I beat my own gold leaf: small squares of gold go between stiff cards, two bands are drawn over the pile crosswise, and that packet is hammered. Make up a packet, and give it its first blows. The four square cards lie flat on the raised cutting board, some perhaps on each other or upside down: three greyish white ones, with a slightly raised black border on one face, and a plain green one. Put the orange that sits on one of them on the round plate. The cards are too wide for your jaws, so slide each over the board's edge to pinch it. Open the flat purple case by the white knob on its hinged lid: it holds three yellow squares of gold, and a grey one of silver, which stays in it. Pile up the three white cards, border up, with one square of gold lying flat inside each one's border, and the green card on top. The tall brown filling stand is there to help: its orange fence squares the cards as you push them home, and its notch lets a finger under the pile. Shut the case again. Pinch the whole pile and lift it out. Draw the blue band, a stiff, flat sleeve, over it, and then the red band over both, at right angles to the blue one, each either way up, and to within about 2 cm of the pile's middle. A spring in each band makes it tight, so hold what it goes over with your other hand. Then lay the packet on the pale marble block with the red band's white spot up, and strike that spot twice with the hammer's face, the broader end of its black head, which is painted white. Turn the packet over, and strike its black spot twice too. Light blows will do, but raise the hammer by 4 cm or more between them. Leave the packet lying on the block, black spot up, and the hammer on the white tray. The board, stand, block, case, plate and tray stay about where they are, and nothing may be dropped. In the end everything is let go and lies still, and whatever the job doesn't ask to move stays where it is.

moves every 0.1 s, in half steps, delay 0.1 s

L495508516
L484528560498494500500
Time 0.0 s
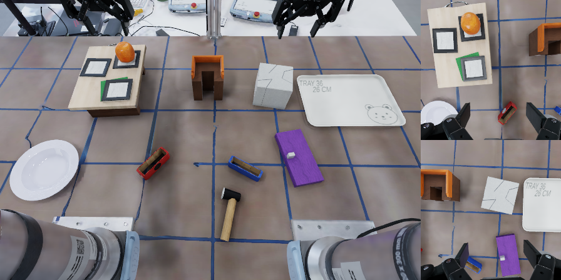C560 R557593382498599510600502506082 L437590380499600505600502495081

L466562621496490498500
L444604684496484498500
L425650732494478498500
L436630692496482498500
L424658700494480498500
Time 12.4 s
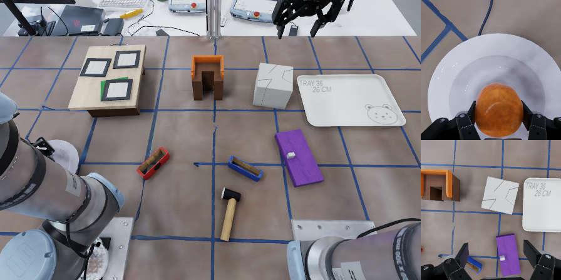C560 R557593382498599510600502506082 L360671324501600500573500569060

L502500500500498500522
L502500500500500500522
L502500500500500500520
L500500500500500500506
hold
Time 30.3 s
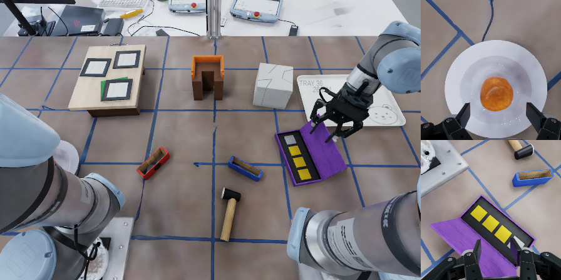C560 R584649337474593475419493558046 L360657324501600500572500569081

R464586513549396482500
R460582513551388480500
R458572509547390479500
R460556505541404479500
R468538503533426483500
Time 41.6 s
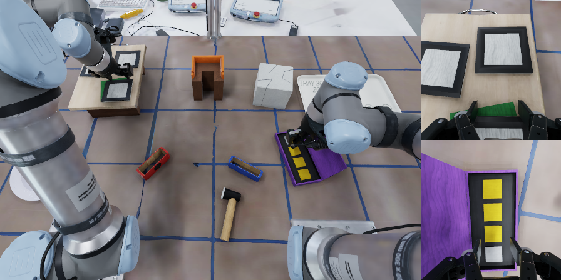C560 R576665339500600500402500481046 L415652407498589545600500505062

L499498482
L499498476502498500500
L499498470502496500500
L499496468502492500500
L497496466502488500500
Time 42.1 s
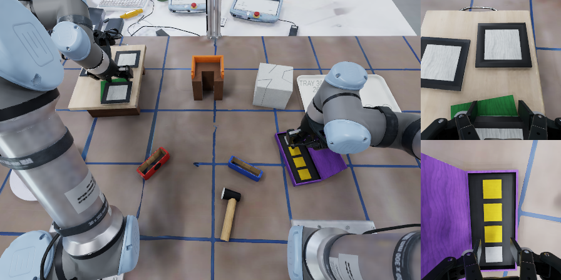C560 R576665339500600500402500481046 L415652404498589546600500505062

L497496464502484500500
L497498464500480500500
L497498464500476500500
L497498466500474500500
L497496466500474500500
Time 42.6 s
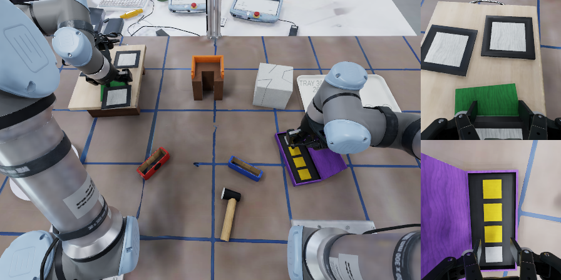C560 R576665339500600500402500481046 L415652399494589545599500514062

L499492468502474500500
L499492472502478500500
L499494478502480500500
L501496484502486500500
L500496488500492500500
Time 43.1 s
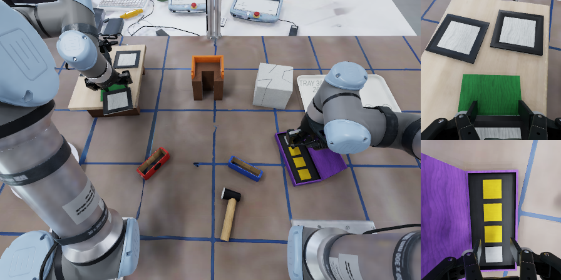C560 R576665339500600500402500481046 L415651394488589545597500526062

L500492492
L500488496
L500480498500500502474
L500472498502500502474
L502468492504504508474
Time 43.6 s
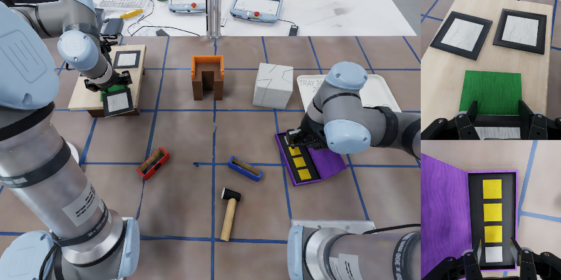C560 R576665339500600500402500481046 L415651393487589544596500528062

L504466486506506514490
L507468478507510520485
L507472470507514526500
L509474466507516528500
L509474464509516530500
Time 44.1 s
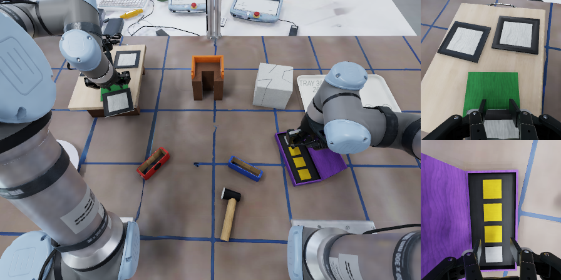C560 R576665339500600500402500481046 L415646391482587547597507525036

L509476462509516530500
L509478462509516532500
L509480460509518534500
L509482460509518534500
L509484460511520536500
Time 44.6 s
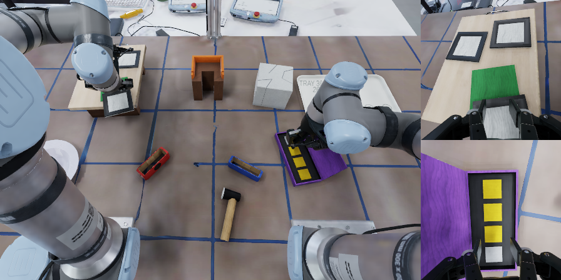C560 R576665339500600500402500481046 L417643385472581552596522517036

L509486460511520536500
L509488458511520538500
L511490458511520538500
L509492468509516530500
L507494468507516528500
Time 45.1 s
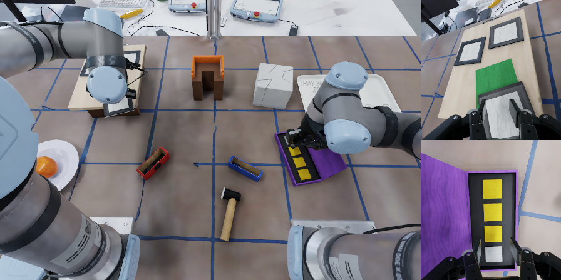C560 R576665339500600500402500481046 L418641379463572559591540508036

L507494470507514526500
L507494474507512524500
L507496474507512524500
L507496474507512524500
L507496474507512524500
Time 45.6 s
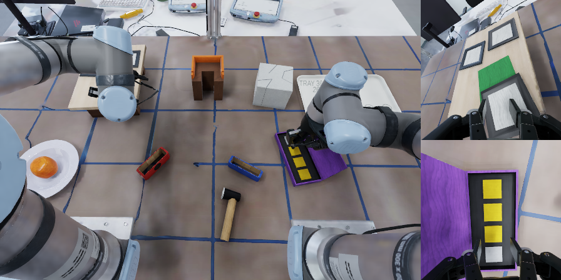C560 R576665339500600500402500481046 L419641375459564565585552503036

L505496478505512520500
L505496480505510518500
L505496482505510516500
L505496482505508516500
L505496484505508516500
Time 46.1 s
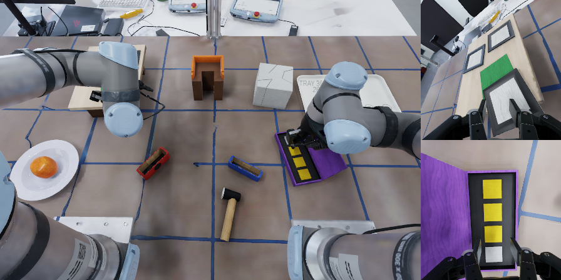C560 R576665339500600500402500481046 L420641372456557569579561500036

L505496484504508514500
L502498486504506512500
L502498488504506510500
L502498488504506510500
L502498490504506510500
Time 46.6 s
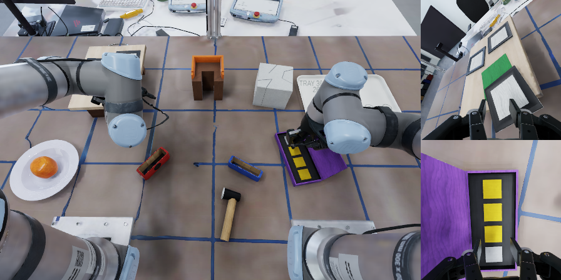C560 R576665339500600500402500481046 L420640370455553572575566498036

L502498490502504508500
L502496490502504508500
L502496492502504508500
L502496492502504508500
L502498492504504508500
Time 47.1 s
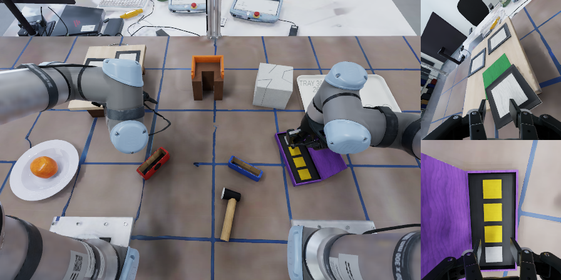C560 R576665339500600500402500481046 L421640368454550573572570497036

L502498492504504508500
L502498492502504506500
L502498492502504506500
L502498492502504506500
L502498492502504506500
